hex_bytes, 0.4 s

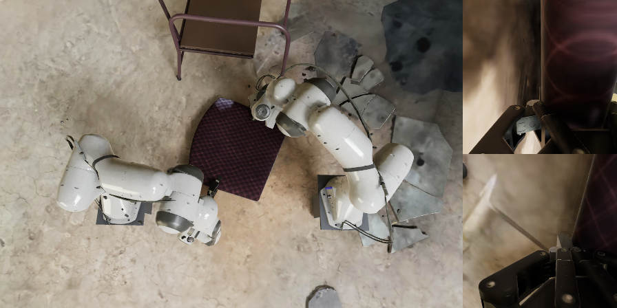R 133 1442 677, 1 89 45, -42 41 -81, 0. L -73 1396 266, 46 19 87, 10 -98 16, 52. Camera 1222, -1 96 28, 100 1 0

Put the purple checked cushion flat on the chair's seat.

87B70A74D7FB821875FFF8047F87FC7F37FC808DE6
